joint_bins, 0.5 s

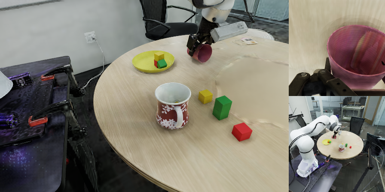R joints -15 69 27 -70 -7 133 -98, 721 129 36, -6 36 -93, -99 -14 1, 68. Camera 306 -496 375, 20 77 -61, 95 -31 -9

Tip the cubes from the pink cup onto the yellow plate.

127 128 130 128 125 128 130 82
